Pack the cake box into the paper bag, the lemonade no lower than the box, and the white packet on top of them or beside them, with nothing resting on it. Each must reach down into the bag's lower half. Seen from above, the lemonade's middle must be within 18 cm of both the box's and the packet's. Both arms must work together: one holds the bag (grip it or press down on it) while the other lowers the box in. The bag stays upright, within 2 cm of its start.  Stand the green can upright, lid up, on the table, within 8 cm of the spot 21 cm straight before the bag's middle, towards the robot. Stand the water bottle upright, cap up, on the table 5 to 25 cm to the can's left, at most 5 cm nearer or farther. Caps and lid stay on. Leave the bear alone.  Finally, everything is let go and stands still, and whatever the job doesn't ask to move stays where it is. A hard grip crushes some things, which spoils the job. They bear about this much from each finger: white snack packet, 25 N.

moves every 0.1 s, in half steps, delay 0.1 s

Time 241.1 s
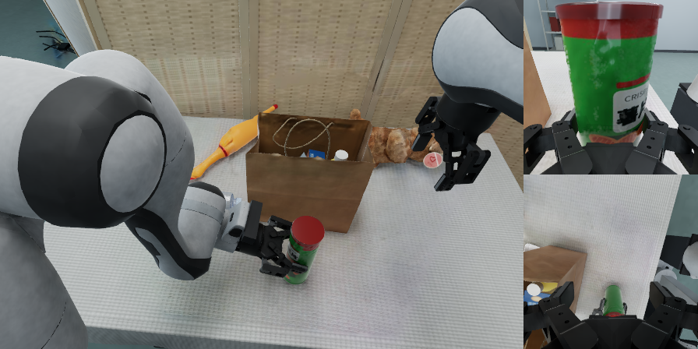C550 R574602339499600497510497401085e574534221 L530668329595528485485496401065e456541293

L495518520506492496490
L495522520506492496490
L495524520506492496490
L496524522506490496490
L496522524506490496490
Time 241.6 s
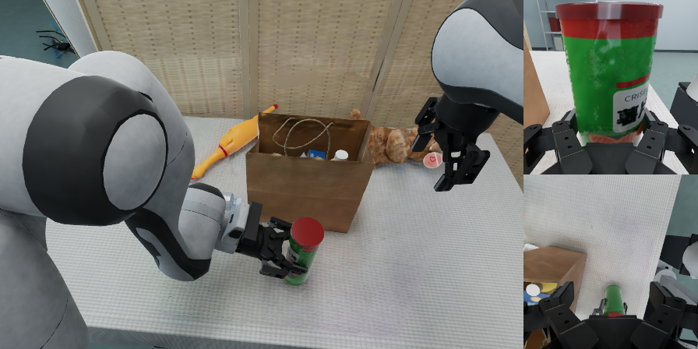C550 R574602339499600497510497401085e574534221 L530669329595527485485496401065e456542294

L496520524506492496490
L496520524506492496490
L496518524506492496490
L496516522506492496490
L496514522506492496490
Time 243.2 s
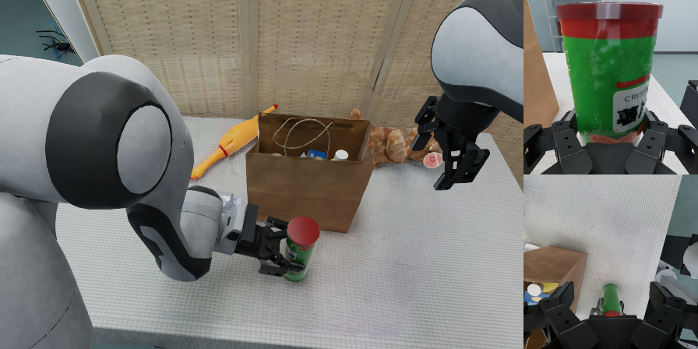C550 R574602340500600497510497401085e574533222 L530672332596525489489499401065e455544298

L502502498500500502520
L500500498500500502515
hold
hold
hold
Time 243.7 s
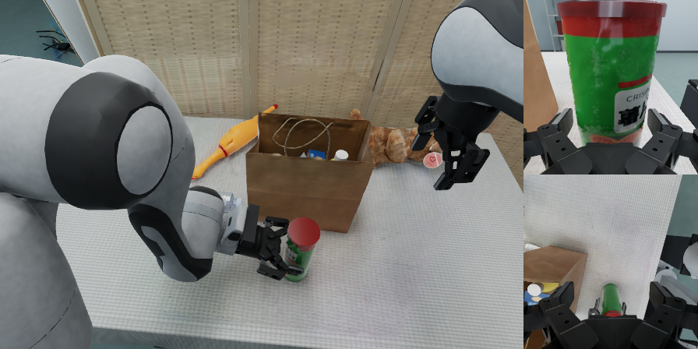C550 R574602340500600497510497401085e574533222 L530672332596526489489499401085e455544298

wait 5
L470490502
L440482506
L414474508
L424474500
L419468494496502504500
L417466488497504512500
L423464486495506514500
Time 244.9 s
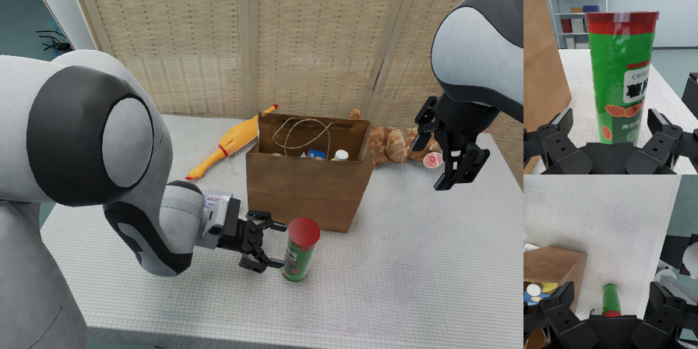C550 R574602340500600497510497401085e574533222 L517671336595529492491501400085e451542294

L413464490496506526500
L407466491497506536500
L423472490496504532500
L419470490497504536500
L413474486497504540500
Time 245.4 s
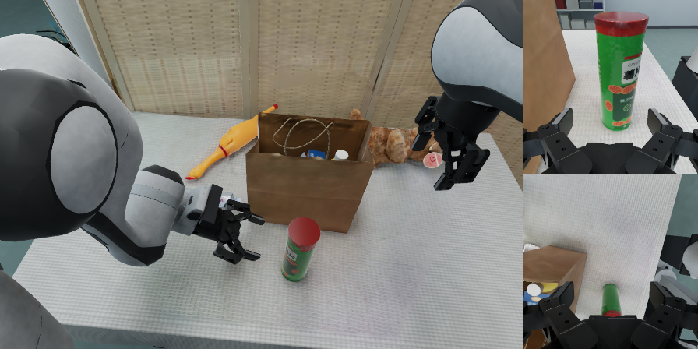C550 R574602340500600497510497401085e574533222 L504667338589544490489499401085e449536284

L425480485496504534500
L419478490498502534500
L411480488497502538500
L423486488496502534500
L417484492497502536500
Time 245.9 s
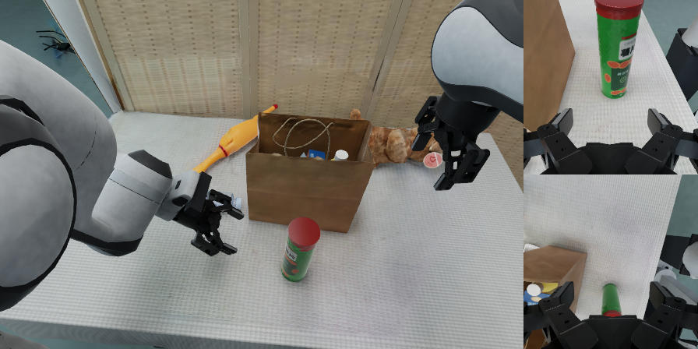C550 R574602340500600497510497401085e574533222 L490664340577563489488498401085e448532271

L411484492497502540500
L423488492496502534500
L420486502499500536500
L417490510497502540500
L428494509496502534500
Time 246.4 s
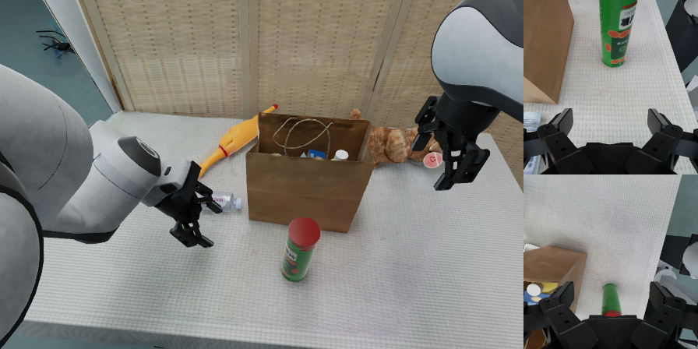C550 R574602340500600497510497401085e574533222 L475662342559580489487495401085e448531262

L438496533497502536500
L441502550497502540500
L453504547496502534500
L468512562497502536500
L475526574495502540500
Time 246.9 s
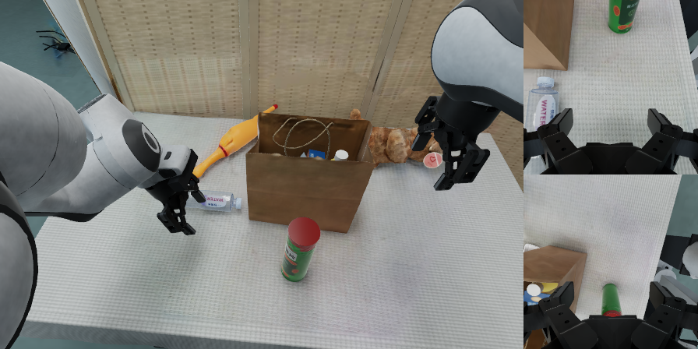C550 R574602340500600497510497401085e574533222 L466660349542590490488495401085e448531261

L481530566494502534500
L491536575495502536500
L492540583493502541500
L495536573494500534500
L500536580495500536500
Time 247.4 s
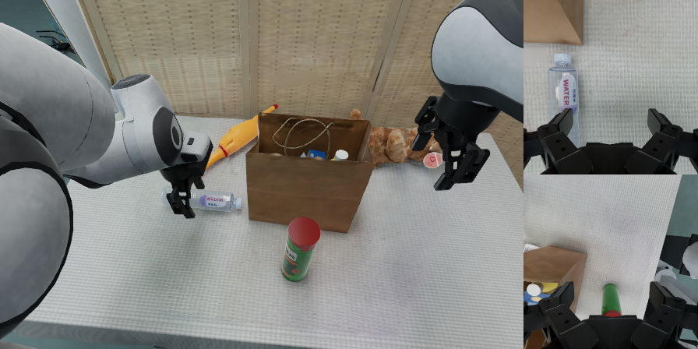C550 R574602340500600497510497401085e574533222 L463663361520598491488493401085e449532270

L500536578497502536500
L497534574496500534500
L501532570496500526500
L498530560495500520500
L494528551495500516500
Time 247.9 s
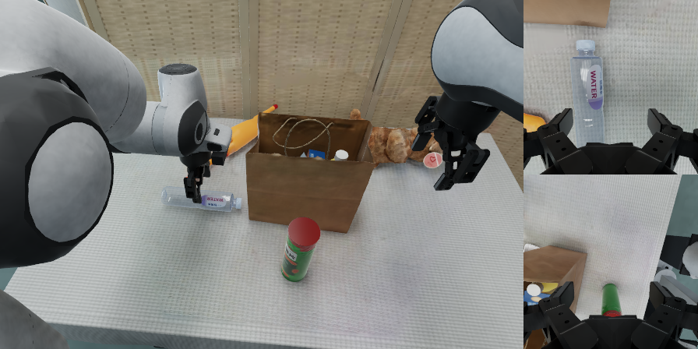C550 R574602340500600497510497401085e574533222 L465667374501600491489491401085e450536283

L489524541495500514500
L486520531495498514500
L486516525495498514500
L486514523495498512500
L486514523495500512500
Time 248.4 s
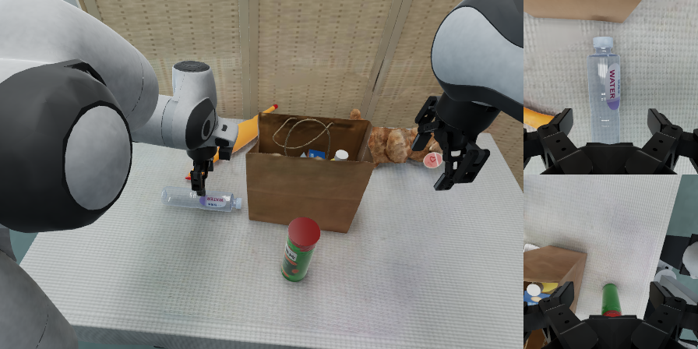C550 R574602340500600497510497401085e574533222 L466669380498600492489492401085e450539289

L486514523495500512500
L485516519493498513500
L485514513493498513500
L484514507495498510500
L482512505495498510500
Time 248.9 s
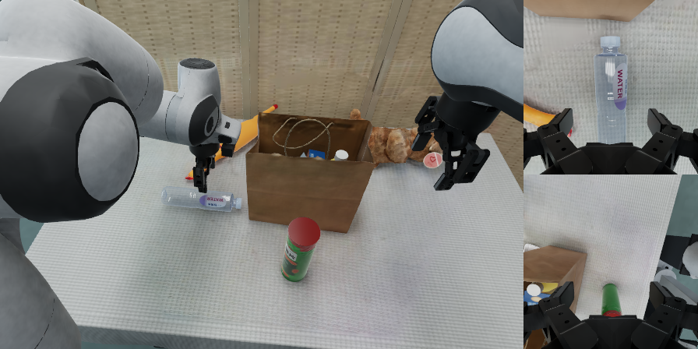C550 R574602340500600497510497401085e574533222 L466669383496600491489491401085e451540292

L482512503495498510500
L482510503495498510500
L486510505497498508500
L492508505
L496506502
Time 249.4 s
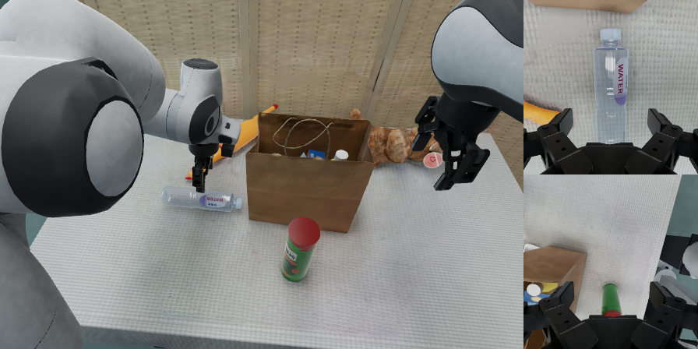C550 R574602340500600497510497401085e574533222 L464670383492599490490489401085e451541293

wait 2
L500496498
L500496498
L500496498
L500496498
L500496498
L500496498
L500496498
L498526498502502500500
L494556498504502500500
L494570498
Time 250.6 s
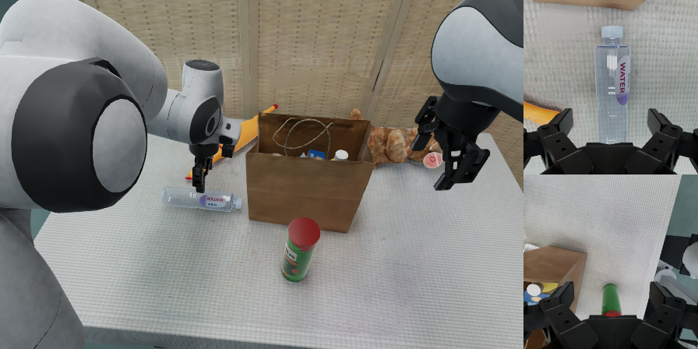C550 R574602340500600497510497401085e574533222 L464671384491599489490488401085e451542295

L494586494
L495584492
L498576494
L498562494
L500550496
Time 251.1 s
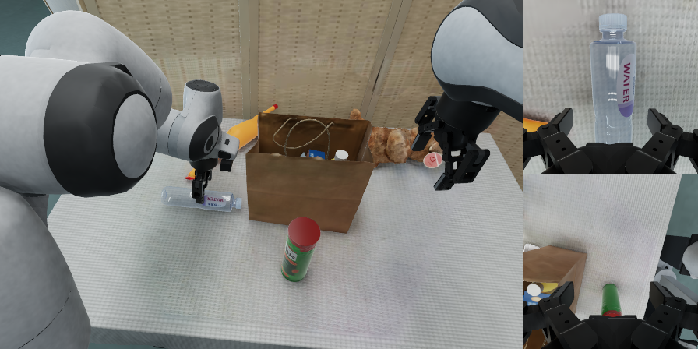C550 R574602340500600497510497401085e574533222 L462683383491599490490489401085e451545300

L500540496
L500534496
L500530494
L499530492502498498500
L499530490
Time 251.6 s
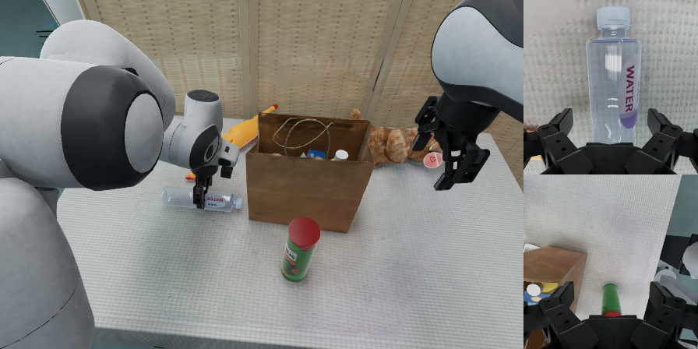C550 R574602340500600497510497401085e574533222 L462689382491599489490488401085e451547303

L499530490500496498500
L499526492
L500520494
L502516498
L502514498
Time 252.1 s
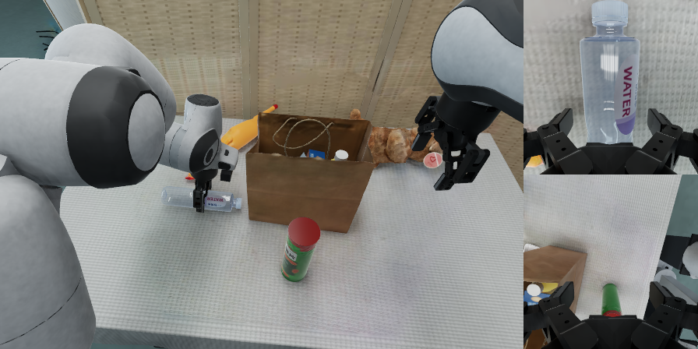C550 R574602340500600497510497401085e574533222 L462691381491599488491487401085e451548304

L502514500
L502514500
L502512498
L502510496
L502504498
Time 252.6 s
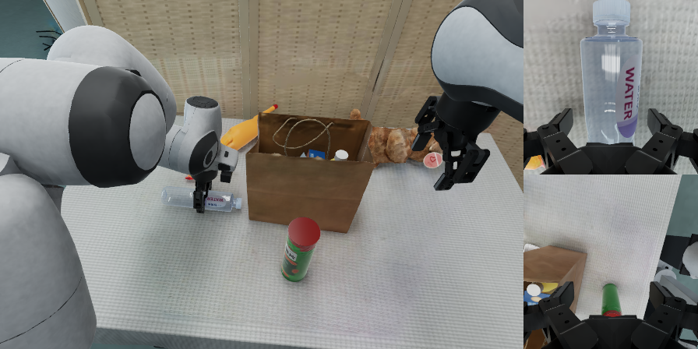C550 R574602340500600497510497401085e574533222 L462692381491599489491488401085e451548305

hold
hold
hold
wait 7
L500498500500500500460
L500498500500502500460
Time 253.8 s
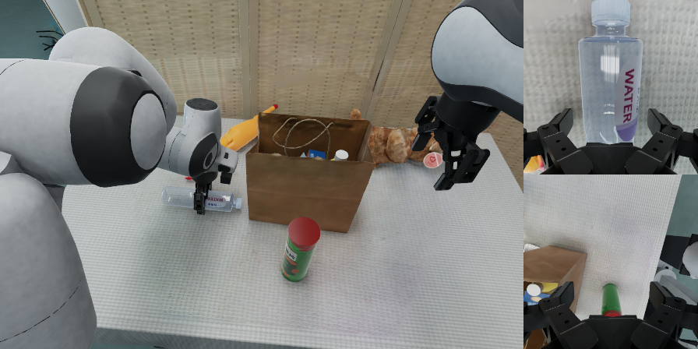C550 R574602340500600497510497401085e574533222 L462693381492599489491488401084e451549305

L500498500500502500460
L500498500500502500460
L500498500500502500460
L500498500500502500460
L500498500500502500460
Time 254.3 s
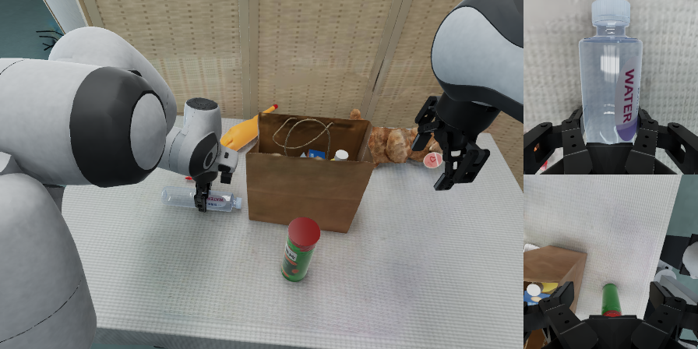C550 R574602340500600497510497401085e574533222 L462693381492599489491489401051e451548305

L500498500500500500460
L498498500
L498500498
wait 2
L500476498
L500452498
L499432484499500492490
L500422468499502484490
L499420452498502476490
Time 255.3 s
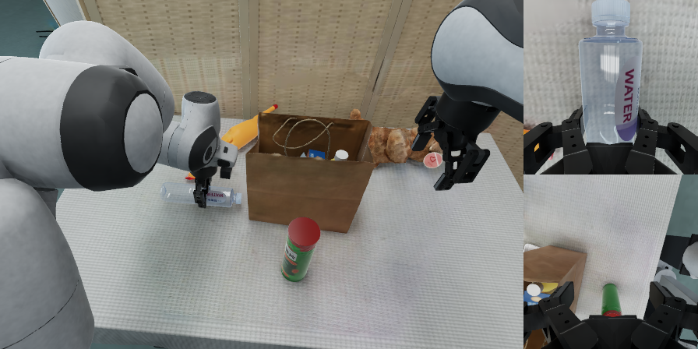C550 R574602340500600497510497401085e574533222 L463686381495599490492490401051e451545300

L494422440496502474490
L495420424496500466490
L498418412497500458490
L503422406497500452490
L505428403498500450490
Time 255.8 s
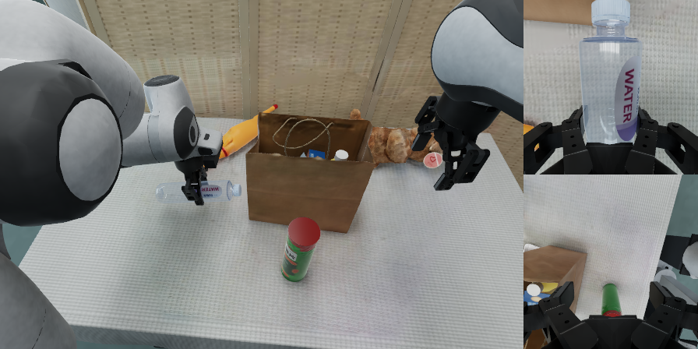C550 R574602340500600497510497401085e574533222 L464673372517598489490490401051e448538287

L509442407498500450490
L514454413498500450490
L518468418498500450490
L521480424496500450490
L525488430496498450490
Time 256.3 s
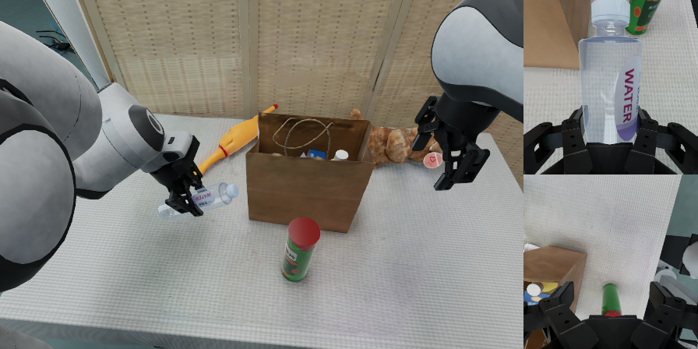C550 R574602340499600497510497401085e574533222 L467662357550586488488493401051e447533273

L527494434496498450490
L532496438498498448490
L536496441498498448490
L538500447496498446490
L543504453496498446490
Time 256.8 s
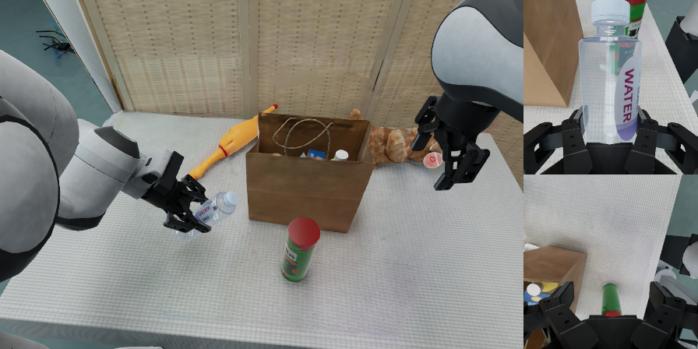C550 R574602340499600497510497401085e574533222 L474659346576564488488496401051e445533273

L545514459494498446490
L550520464494498444490
L554524468494498444490
L554526472494498444490
L537524481495498460490
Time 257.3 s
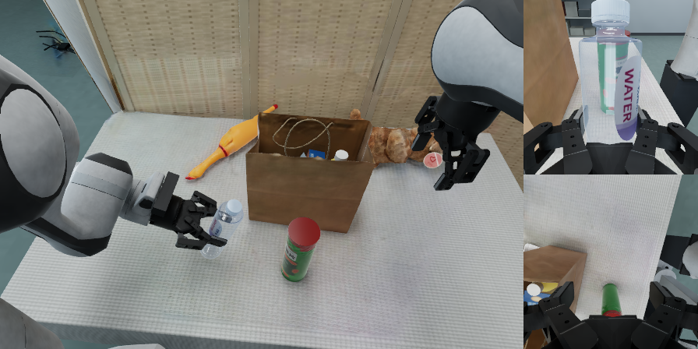C550 R574602340499600497510497401085e574534222 L485659338593535488488499401051e441536281

L533520488493498464490
L532514496496498466490
L532508500496498468490
L530510502496500470490
L520510505496500478490
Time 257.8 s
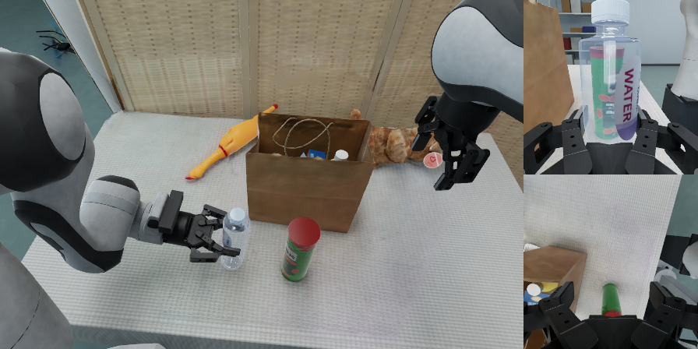C550 R574602340499600497510497401085e574534221 L492661334598515489489499401051e438541293

L513514507497500484490
L505516508499500490490
L501514508499500492490
L501514508500500494490
L501514508498500494490
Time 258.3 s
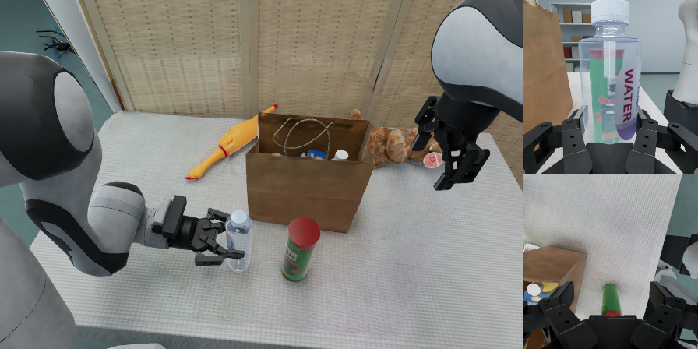C550 R574602340499600497510497401085e574534221 L494663334599510489489500401051e437544298

L502516506498500494490
L502518506498500494490
L502520506498500494490
L502520506
L501520508
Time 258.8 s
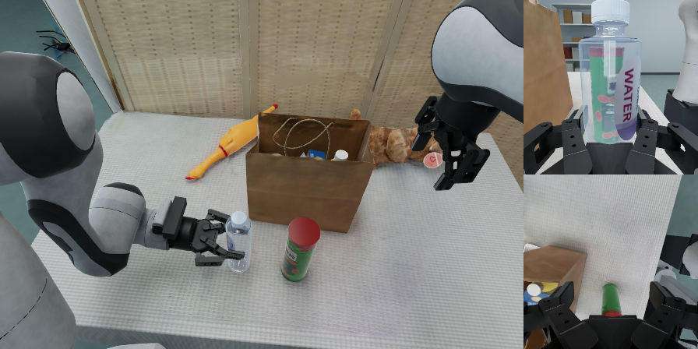C550 R574602340499600497510497401085e574534221 L494664334599509489489499401051e436545299

L501518508
L501516508
L500514506
L500512506
L502512506
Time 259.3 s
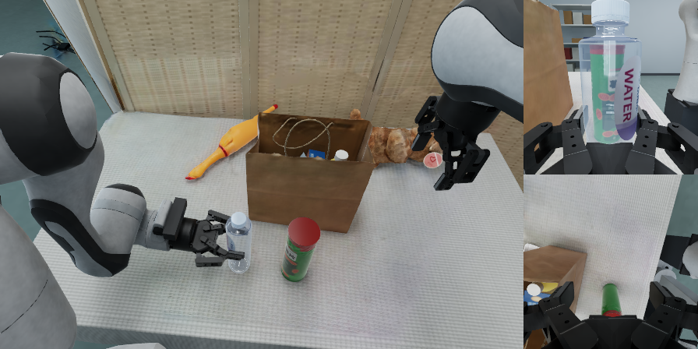C550 R574602340499600497510497401085e574534221 L494665334599508490490499401051e435547301

L502508504
L500506502
L500502500
hold
L500496496
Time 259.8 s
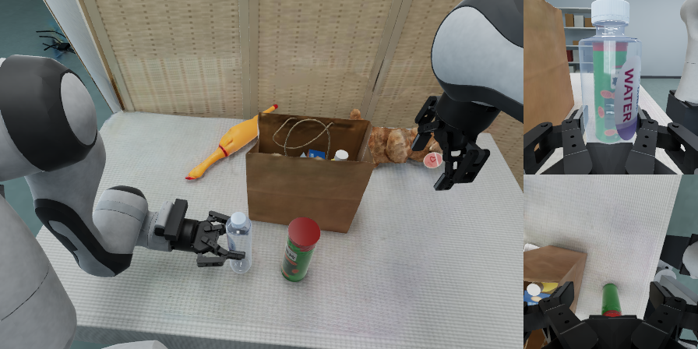C550 R574602340499600497510497401085e574534221 L494667335599506490490499401051e434549303

L500496496
L500496496
L500496496
L500496496
L500496496
L500496496
L500496496500502500534
L500496496500502500534
L500496496500502500534
L500496496500502502528
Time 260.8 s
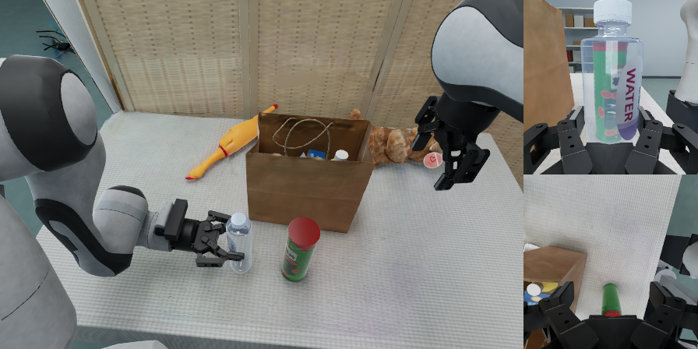C550 R574602340499600497510497401085e574534221 L494666335599506490490499401063e434549303

L500496496500502502516
L500496496
L500498496
L500500496
L500500496
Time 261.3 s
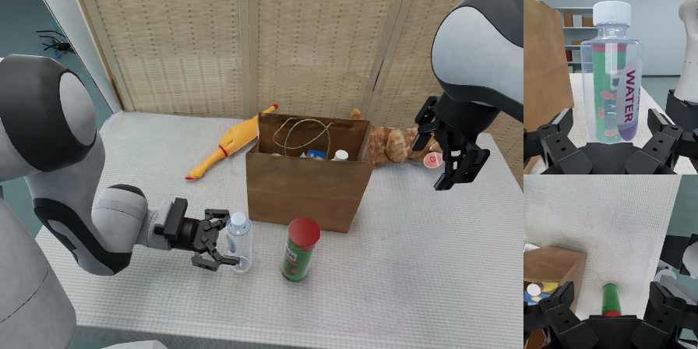C550 R574602340499600497510497401085e574534221 L494666335599507489489500401085e434548303

L502502496
hold
hold
hold
L468498504
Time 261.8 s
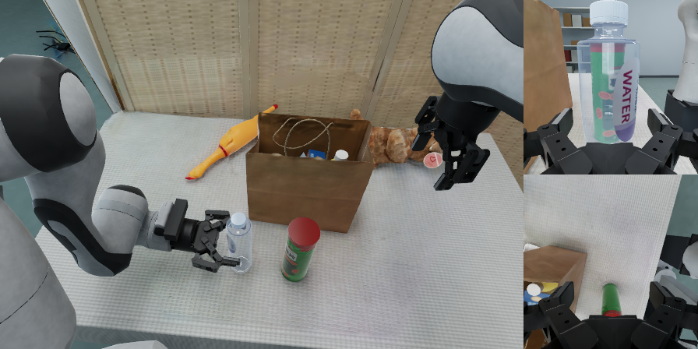C550 R574602340499600497510497401085e574534221 L494666334599507489489499401085e434548302

L438496508
L421494514
L407484521500496504500
L402476525501496510500
L415474522501498512500
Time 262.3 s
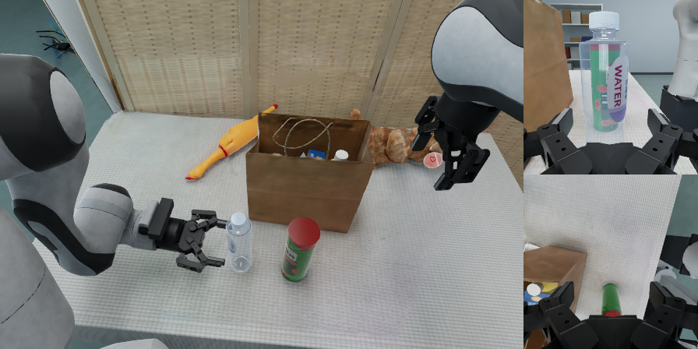C550 R574602340499600497510497401085e574534221 L483665334599511489489499401085e432546299

L419450520502500522500
L423430520504500532500
L429408517505500540500
L433394515507498546500
L440386508507496548500
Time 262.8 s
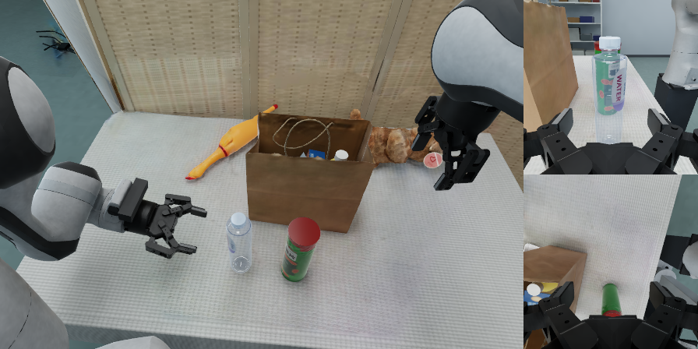C550 R574602340499600497510497401085e574534221 L468654338595528487487498401085e435538283

L448388502508496550500
L466424496505496536500
L482460495504496522500
L492496495501496508500
L494518496
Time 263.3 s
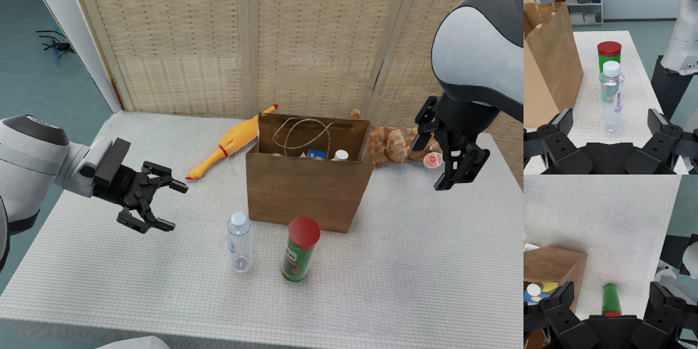C550 R574602340499600497510497401085e574534221 L462637338587548490489501401085e443531260

L494524498
L492520503
L492514507
L494510506
L494504506
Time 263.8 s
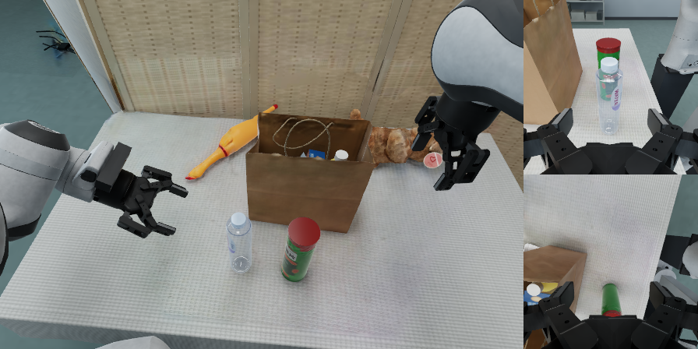C550 R574602340499600497510497401085e574534221 L462640338587549490490498401085e444531260

L495498508
L497494508
L496494506
L498496502
hold
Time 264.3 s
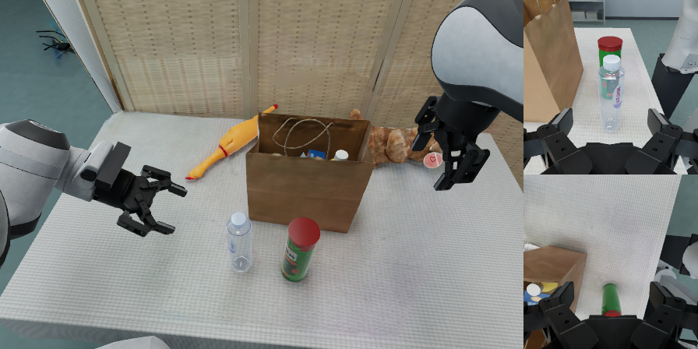C550 R574602340499600497510497401085e574534221 L462640339587549490490498401085e443531261

hold
hold
hold
L502498498
hold
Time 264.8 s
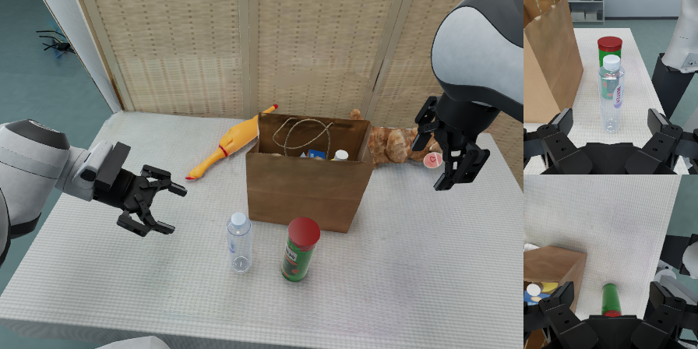C550 R574602340499600497510497401085e574534221 L462640339587548490489499401085e443531261

hold
hold
hold
hold
hold
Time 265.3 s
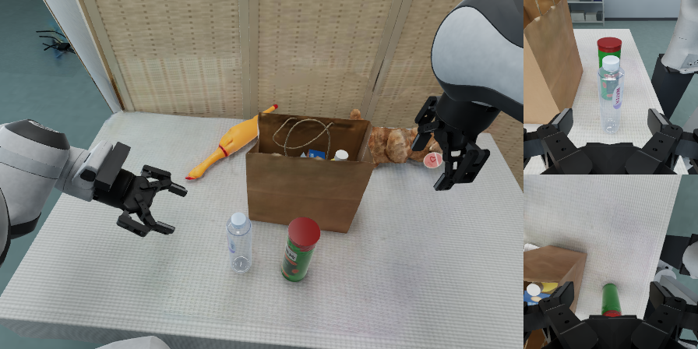C550 R574602340499600497510497401085e574534221 L462640338587548490489499401085e443531261

hold
hold
hold
hold
hold
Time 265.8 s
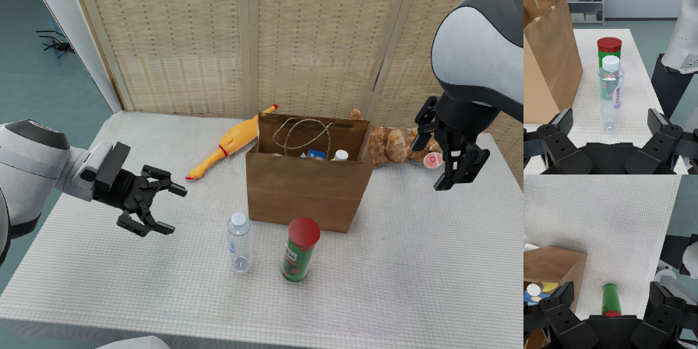C550 R574602340499600497510497401085e574534221 L462640338587548490489499401085e443531261

hold
hold
hold
hold
hold
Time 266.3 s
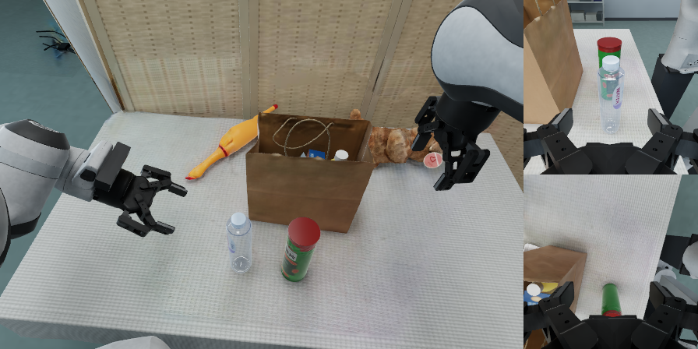C550 R574602340499600497510497401085e574534221 L462640338587548490489499401085e443531261

done
